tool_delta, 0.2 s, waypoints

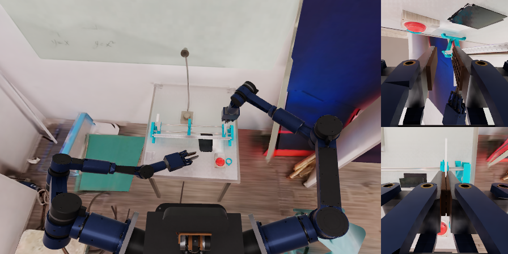R 218 1134 689, 2 97 26, 100 0 -4, 0. L 39 1232 519, 83 36 43, -46 0 89, 18. Camera 1334, 1 87 50, 100 -1 0

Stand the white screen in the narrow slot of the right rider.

R500500502500501500501 L500500500500500500502
